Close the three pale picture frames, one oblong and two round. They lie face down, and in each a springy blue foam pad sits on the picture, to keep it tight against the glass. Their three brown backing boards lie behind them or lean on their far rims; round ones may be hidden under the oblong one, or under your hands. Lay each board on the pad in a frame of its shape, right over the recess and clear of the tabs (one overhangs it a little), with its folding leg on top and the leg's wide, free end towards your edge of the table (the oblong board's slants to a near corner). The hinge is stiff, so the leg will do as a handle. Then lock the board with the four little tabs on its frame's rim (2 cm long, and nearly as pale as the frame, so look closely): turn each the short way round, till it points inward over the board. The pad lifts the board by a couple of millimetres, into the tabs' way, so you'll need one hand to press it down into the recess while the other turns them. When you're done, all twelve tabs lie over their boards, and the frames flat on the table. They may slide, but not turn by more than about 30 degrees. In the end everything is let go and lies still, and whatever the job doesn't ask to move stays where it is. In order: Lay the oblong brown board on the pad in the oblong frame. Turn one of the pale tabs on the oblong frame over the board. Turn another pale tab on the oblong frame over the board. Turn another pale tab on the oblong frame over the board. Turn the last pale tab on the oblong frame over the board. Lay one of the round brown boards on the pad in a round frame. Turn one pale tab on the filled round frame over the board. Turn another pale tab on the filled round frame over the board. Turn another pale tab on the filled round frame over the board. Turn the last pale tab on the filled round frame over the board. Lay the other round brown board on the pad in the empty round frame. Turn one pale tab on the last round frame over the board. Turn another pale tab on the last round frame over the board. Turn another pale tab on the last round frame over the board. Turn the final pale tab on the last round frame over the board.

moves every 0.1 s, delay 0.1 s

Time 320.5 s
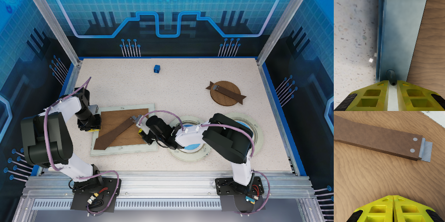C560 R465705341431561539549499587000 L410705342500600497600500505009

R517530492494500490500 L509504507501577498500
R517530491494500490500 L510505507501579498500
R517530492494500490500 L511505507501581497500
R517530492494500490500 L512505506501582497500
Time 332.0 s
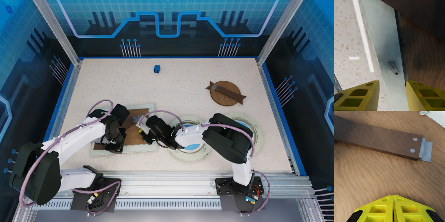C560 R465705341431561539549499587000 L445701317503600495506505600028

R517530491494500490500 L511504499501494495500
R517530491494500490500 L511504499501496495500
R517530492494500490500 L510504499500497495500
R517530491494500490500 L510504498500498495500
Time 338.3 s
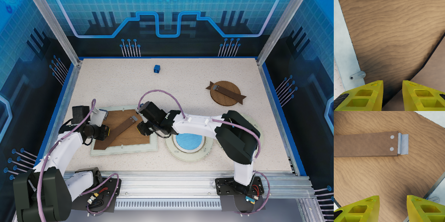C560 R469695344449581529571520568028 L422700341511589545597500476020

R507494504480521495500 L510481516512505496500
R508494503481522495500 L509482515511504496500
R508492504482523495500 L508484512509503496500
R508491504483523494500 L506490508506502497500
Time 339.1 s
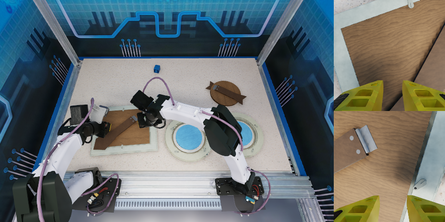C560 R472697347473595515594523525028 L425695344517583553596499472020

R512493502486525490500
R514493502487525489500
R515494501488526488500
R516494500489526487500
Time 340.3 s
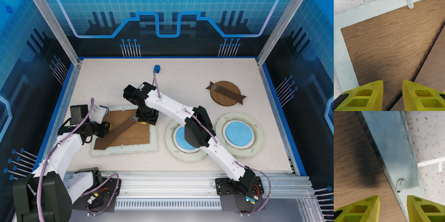C560 R476703348501600496597498475028 L425695344517583553596499472020

R505495503503503499500
R503494504504503500500
R501492506504503501500
R499489508505502502500
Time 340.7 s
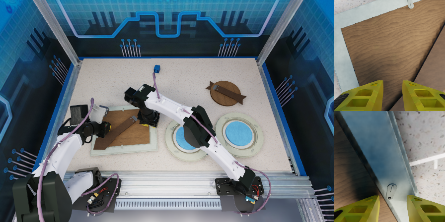C560 R478705347504600494597495474028 L425695344517583553596499472020

R499487508505502503500
R499487508505502503500
R499487508505502503500
R499487508505502503500
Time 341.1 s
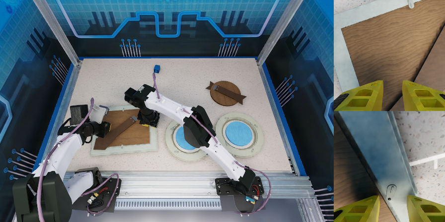C560 R478706347504600494597495474028 L425695344516583553596499472020

R499487507505502503500
R499488507505502502500
R499488507505502502500
R499488506504502502500
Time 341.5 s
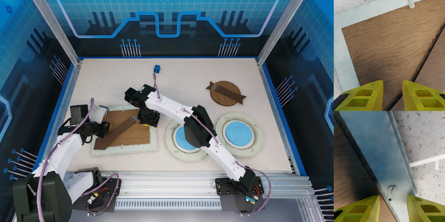C560 R478705348503600496596496473028 L425695344516583553596499472020

R499489503
R499490500
R500494498
R500499498
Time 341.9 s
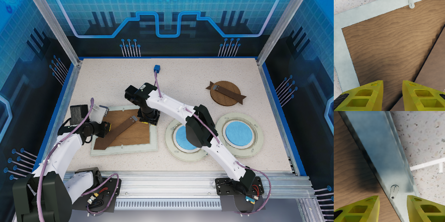C560 R478703350501600499596499472028 L425695344516583554596499472020

R500502497
R500502498
R500502497
R500502498
R500502498
R500502498
R501502498
R501502498
R501502499
R501502499
R501502499
R501502499
R500506498 L501509501500503500481
R499510498 L503518503500505501481
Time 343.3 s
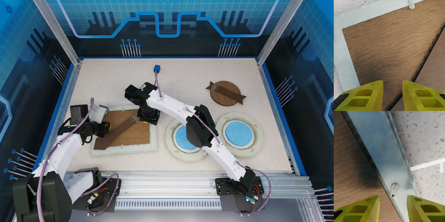C560 R478702350501600499596499472028 L425695344516583554596499472007

R499511498 L503523503500505500494
R498510500 L504526502500505500500
R496509502 L503525499500504500500
R495509503 L504521500501504500500
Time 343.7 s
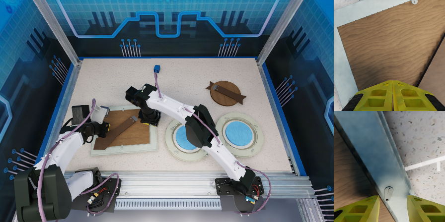C560 R479705348504600497596496472028 L425700345516584552596499471000

R494507503 L504520496499503500500
R494506503 L503520493498503500500
R494507503 L503520490496503500500
R494507503 L503519490496503500500
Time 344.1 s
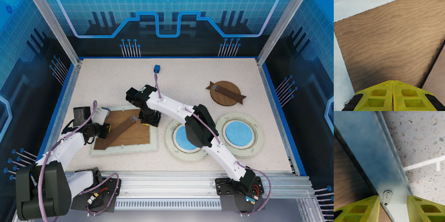C560 R479706348503600498596496472028 L425702345516584552596499471000

R494507503 L503518490496503500500
R494507503 L502519488495502500500
R494507504 L502521486494502500500
R494507504 L502522485493502500500
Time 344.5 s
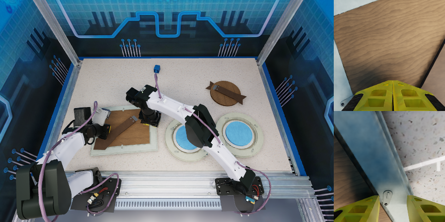C560 R479706348503600498596496472028 L425703344517584551596499471000

R495507503 L502521485494502500500
R495507503 L502519487495502500500
R495506503 L502517488495502500500
R495506503 L502515489496502500500
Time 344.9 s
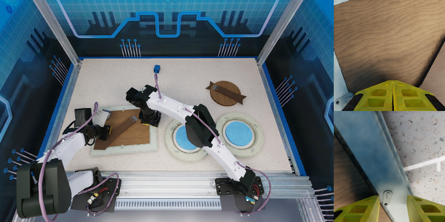C560 R479706348503600498596496472028 L425704343517585549596498471000

R495506503 L502515489496502500500
R495506503 L502515489496502500500
R495506503 L502515489496502500500
R495506503 L502514488495502500500
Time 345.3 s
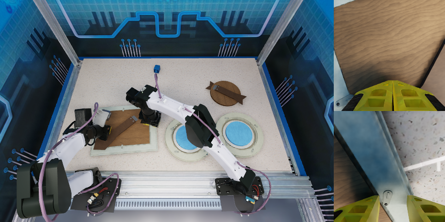C560 R479706348503600498596496472028 L425704344517585550596499471000

R495507503 L502514488494502500500
R495506503 L503514488494501500500
R492506503501500501481 L502514488494501500500
R489506503501500501481 L501514488494500499500
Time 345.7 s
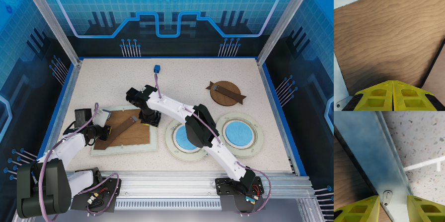C560 R478706349502600498596498472019 L425705344517584551595499470000

R491507503500500501490 L501514487494500499500
R495507500 L502514487494501499500
R495507500 L503514487494501499500
R494507500500476499500 L503514487494501499500
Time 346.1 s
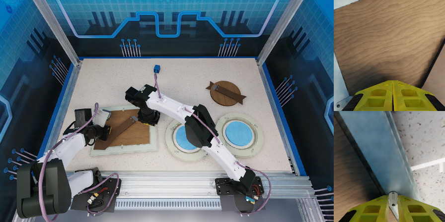C560 R478706349501600499596498471009 L425705344517584551595499470000

R494507500500452499500 L502514487493501499500
R495507499500432499500 L502514487493500499500
R495507499500422500500 L502514487493501499500
R495507498500417500500 L503514487493501499500
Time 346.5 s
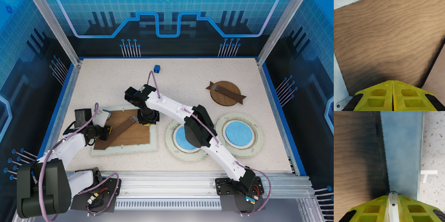C560 R477706349502600499599498510009 L425705344517584551595499470000

R496507498500414499500 L502514487493500499500
R496507499500412499500 L503514487493500499500
R497507499500412499500 L502514487493500499500
R497507500500411499500 L501514487493500499500
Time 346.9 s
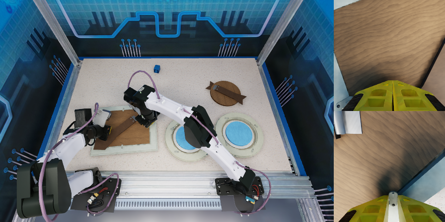C560 R476706349501600499554500584009 L425705344517584551595499469000

R497507500500412499500 L502514487493500499500
R498507501500435499500 L502514487493500499500
R498507501500459499500 L502514487493500499500
R499507502500478499500 L501514487493500499500
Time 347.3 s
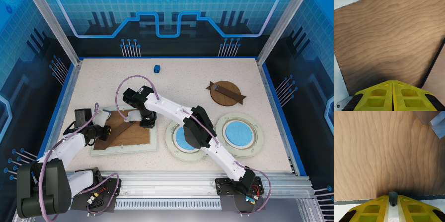C560 R476706348502600499491501600009 L425705344517584551595499469000

R499507503500488499500 L502514487493500499500
R499507503500492499500 L502514487493500499500
R498507503500495500500 L502514487493500499500
R499507503 L502514487493500499500
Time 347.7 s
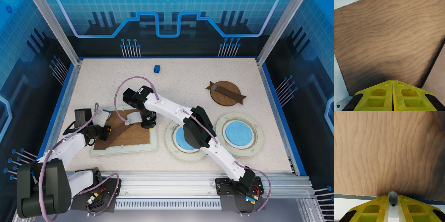C560 R476706348502600499481501598009 L425705344517584551595499469000

R498507502 L502514487493500499500
R498507502 L501514487493500499500
R498507502 L502514487493500499500
R502492504500501500540 L502507492496500499500
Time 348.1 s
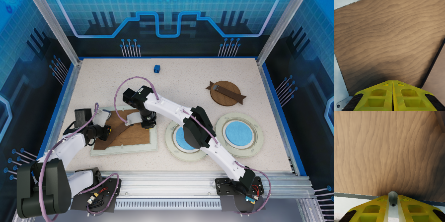C560 R476706348502600499480501598009 L425705344517584551595499469000

R507478506500502500540 L502500496498501499500
R508477504500502500540 L502499496
R526478506499505498527 L502486499500501499500
R543484508497508496517 L502474502501501499500
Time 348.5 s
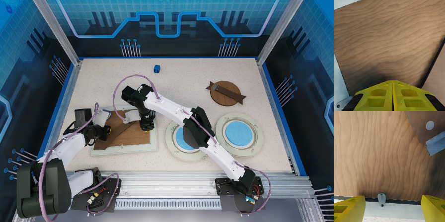C560 R475704351500600502480498598070 L425704344517584551595500469000

R553482512497510497500 L502461506503501499500
R541477513500509499500 L502464508504501499500
R537477516501509502500 L511467506502500497500
R535478515502508502500 L520474499498500494500
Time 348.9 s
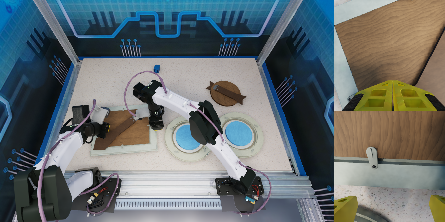C560 R489705356505600498489503599073 L425698345517584551595500469000

R540475514502508503500 L527473497496499492500
R528471512503506504500 L519475500498497493500
R530469514504507505500 L523477499496495492500
R532472514504507504500 L530481497494494490500
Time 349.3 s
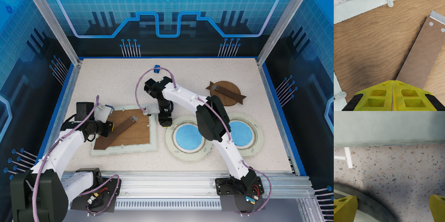C560 R499705360505600497496503600073 L432694343522586546594493468000

R540474513503508503500 L538480496492494488500
R530475511503506503500 L526483499494493490500
R532474513503507503500 L526485498492492490500
R533475512503507503500 L531486497490492489500
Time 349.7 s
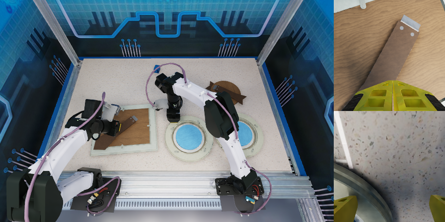C560 R508704364505600497502503600073 L441692341528587541594484470000

R540475512502508503500 L540484496489493488500
R532475509503506503500 L530485499492493490500
R533474510503507503500 L530485498492493489500
R533475509503507503500 L533485496490493488500
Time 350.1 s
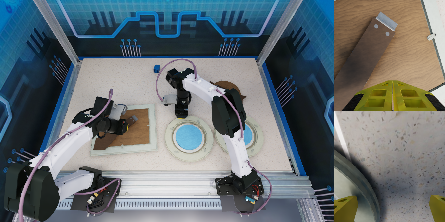C560 R519704369504600497510503599073 L450691339533588533593474475000

R539476511502507502500 L542483495489494486500
R531476507502506502500 L533484498492494489500
R533476508502507502500 L533484497491493489500
R534476507502507502500 L536483497490493488500
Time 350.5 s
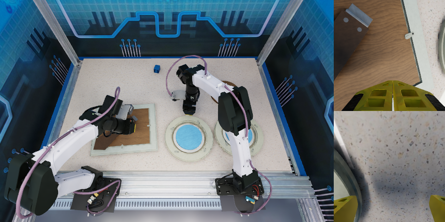C560 R529703374504600497517503599073 L460690337539588526592465481000

R539475509502507502500 L544482496488494487500
R532475506502506502500 L534483498491495489500
R533475506502507502500 L534483497490494489500
R533474507503507502500 L537483497489494488500
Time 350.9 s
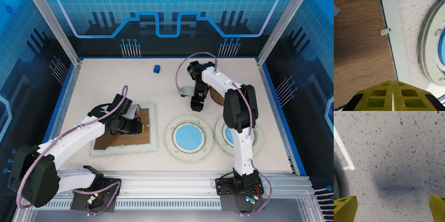C560 R540703379503600496524503597073 L469689335545587518589456488000

R538474510503507502500 L546481496488494487500
R530474507503506502500 L536482498491495489500
R531473509503507502500 L537481499491495488500
R531473510502507501500 L541480501491495487500
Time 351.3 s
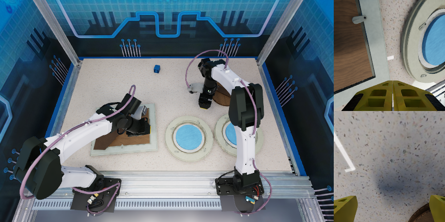C560 R552703383503600497532502595073 L479688331550586509586450498000

R536474512502507501500 L549479500489495486500
R530480504499506501500 L540480502493496487500
R534489499495507500500 L528480504496496489500
R534494498493507500500 L517482506499497492500
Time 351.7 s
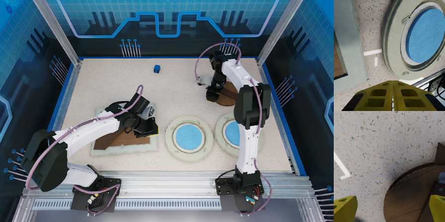C560 R560697390501600504537496593073 L488687330555583502583445505000

R536494500494507500500 L515483507501498493500
R530492496494506501500 L514483507502499494500
R527490494494506501500 L514483507502500494500
R521490493495505501500 L511486506502500495500
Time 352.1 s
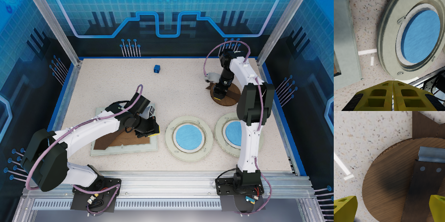C560 R572698395502600503544496590073 L490685331558581503581442508000

R518491493495504501500 L507492503501500497500
R517492491494504501500 L503498500
R515492491494504501500
R512492490494503501500
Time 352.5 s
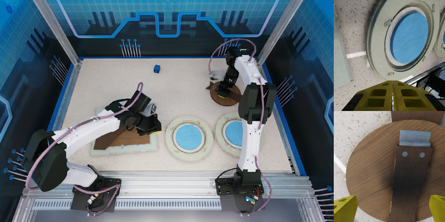C560 R577698397502600504547496588073 L492683331560580503579440507000

R510492488494503501500
R509491488495503501500
R509492488495503501500
R510492489495503501500
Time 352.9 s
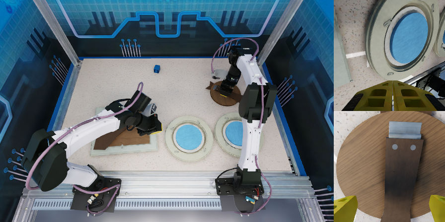C560 R579698398502600503548496588073 L492683331560580503579440507000

R508492489495503501500
R505492488495503501500
R503492486494502501500
R501492486495502501500
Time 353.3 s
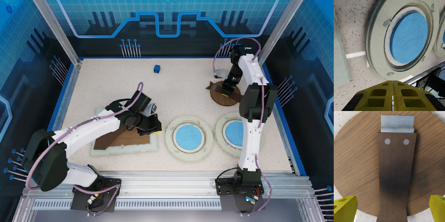C560 R581697399502600503549496587074 L492683331560580503579440507000

R501493486495502501500
R502493485495502501500
R501493487495502501500
R501493490497502501500
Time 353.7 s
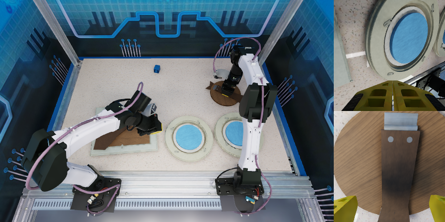C560 R581697398502600501549499587074 L492683331560580503579440507000

R500493494
R499494498
R499494500
R499494500
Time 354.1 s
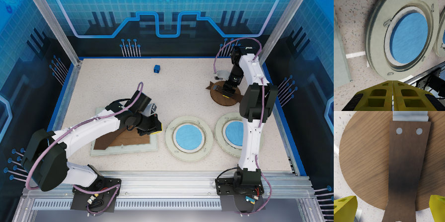C560 R582697396502600497550502587074 L492683331560580503579440507000

R499494501
R499494501
R499495501
R499495500
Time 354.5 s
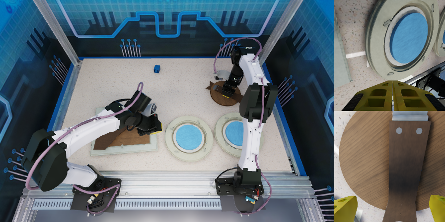C560 R582697396502600497551501586074 L492683331560580503579440507000

R499495500
hold
R500502500
R500505500
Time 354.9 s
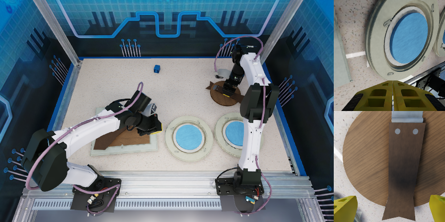C560 R582695396501600499551500586074 L492683331560580503579440507000

R500504500
R500503501
R500503502
R500503501
R500503501
R503511507501501501500
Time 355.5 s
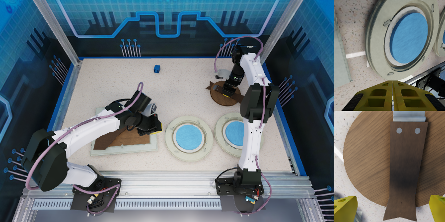C560 R582695395501600498551501586074 L492683331560580503579440507000

R506517512502503501500
R507520514503504501500
R505526512502503501500
R502530509
